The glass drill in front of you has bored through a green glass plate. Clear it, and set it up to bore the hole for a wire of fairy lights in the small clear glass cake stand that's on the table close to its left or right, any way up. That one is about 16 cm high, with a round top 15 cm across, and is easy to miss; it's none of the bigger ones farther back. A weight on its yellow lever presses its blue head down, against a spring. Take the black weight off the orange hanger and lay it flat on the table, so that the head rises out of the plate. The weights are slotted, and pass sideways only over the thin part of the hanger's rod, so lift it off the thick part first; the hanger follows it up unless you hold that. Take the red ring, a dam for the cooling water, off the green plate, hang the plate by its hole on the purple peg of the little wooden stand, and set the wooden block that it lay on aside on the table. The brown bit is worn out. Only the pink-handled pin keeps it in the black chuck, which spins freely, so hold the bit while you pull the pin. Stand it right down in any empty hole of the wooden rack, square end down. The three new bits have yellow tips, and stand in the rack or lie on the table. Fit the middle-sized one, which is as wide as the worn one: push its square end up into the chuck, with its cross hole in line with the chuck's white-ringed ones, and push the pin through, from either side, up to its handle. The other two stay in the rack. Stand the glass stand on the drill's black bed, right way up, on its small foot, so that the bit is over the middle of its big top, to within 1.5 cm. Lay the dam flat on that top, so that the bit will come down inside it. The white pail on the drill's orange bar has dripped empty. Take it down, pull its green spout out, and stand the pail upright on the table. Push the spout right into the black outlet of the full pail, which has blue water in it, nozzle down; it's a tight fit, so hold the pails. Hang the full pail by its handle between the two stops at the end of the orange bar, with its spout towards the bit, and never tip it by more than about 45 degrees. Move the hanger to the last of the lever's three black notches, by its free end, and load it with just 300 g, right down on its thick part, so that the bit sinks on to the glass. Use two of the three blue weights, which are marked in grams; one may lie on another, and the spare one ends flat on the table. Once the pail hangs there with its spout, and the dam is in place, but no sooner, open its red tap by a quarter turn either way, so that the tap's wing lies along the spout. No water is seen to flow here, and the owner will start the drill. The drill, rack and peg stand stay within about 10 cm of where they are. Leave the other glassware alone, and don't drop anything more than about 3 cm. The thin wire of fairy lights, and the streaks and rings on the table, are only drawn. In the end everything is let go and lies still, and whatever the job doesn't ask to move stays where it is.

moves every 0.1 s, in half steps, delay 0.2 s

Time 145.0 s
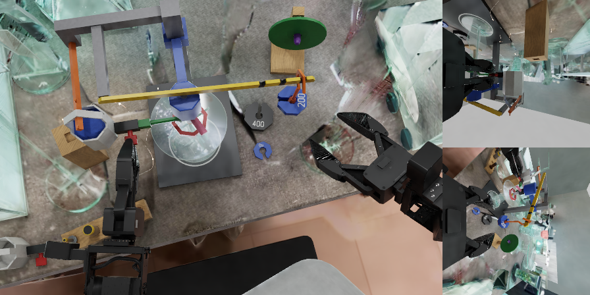C577 R546687310439541568574500567067e631593262 L459690303502500600498400500007e449679153

L500500500500500500505
hold
hold
hold
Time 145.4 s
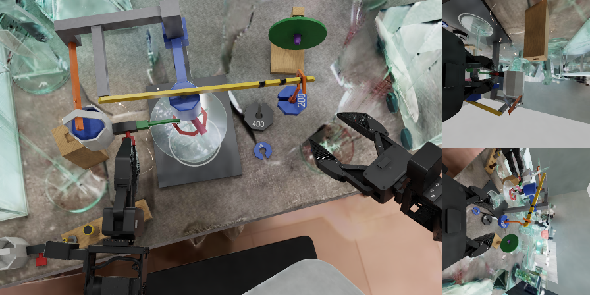C577 R546687310439541568574500567067e631593262 L459690303502500600498400500019e449679152

hold
L501500480
L500500460
L493504440500500500540
L489502431500500500540
